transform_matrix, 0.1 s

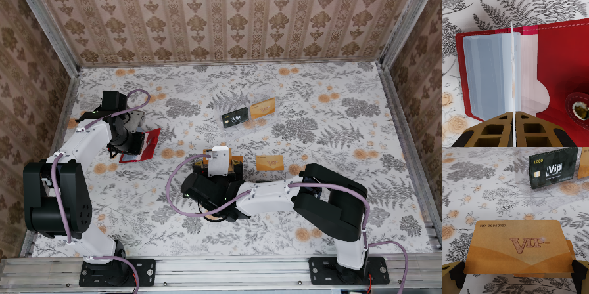R 282 35 79, 88 4 -48, 3 -100 -4, 84. L 347 285 78, 28 -6 -96, -20 -98 1, 1. Camera -162 -1 947, 50 3 -86, 0 -100 -3
right matrix: 0.477 0.026 0.879 0.282 -0.019 -0.999 0.040 0.035 0.879 -0.036 -0.476 0.079; gripper: 0.084
left matrix: 0.938 -0.199 0.284 0.347 -0.189 -0.980 -0.064 0.285 0.291 0.007 -0.957 0.078; gripper: 0.001

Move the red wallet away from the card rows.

right matrix: 0.476 -0.008 0.879 0.287 -0.004 -1.000 -0.007 0.065 0.879 0.000 -0.476 0.072; gripper: 0.079
left matrix: 0.951 -0.151 0.270 0.346 -0.141 -0.988 -0.059 0.315 0.276 0.018 -0.961 0.066; gripper: 0.000
